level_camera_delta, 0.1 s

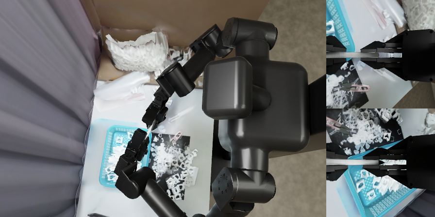R -54 1243 225, -27 82 -51, -88 0 47, 12. L -85 1243 165, 30 77 57, 89 0 -46, 13. Camera 1366, 0 97 24, 100 0 0

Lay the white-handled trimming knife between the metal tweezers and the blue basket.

R500500500500500500525 L500500500500500500487
